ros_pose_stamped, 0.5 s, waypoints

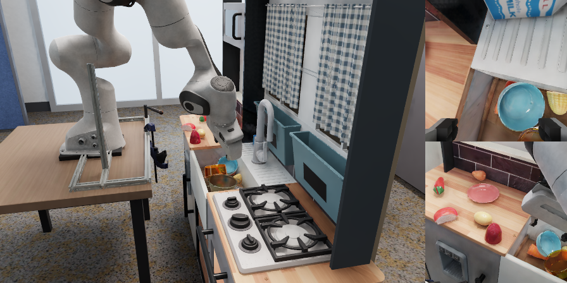R 411 -119 18, 10 40 -91, 26 -90 -36, 78. Camera 166 -1171 494, 18 90 -39, 98 -20 -1
pose: {position: {x: 0.4109, y: -0.1188, z: 0.0176}, orientation: {x: -0.971, y: -0.117, z: -0.077, w: 0.196}}
gripper: {position: 0.0780}

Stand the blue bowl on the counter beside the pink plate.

pose: {position: {x: 0.4165, y: -0.0978, z: -0.0310}, orientation: {x: -0.972, y: -0.110, z: -0.062, w: 0.198}}
gripper: {position: 0.0304}
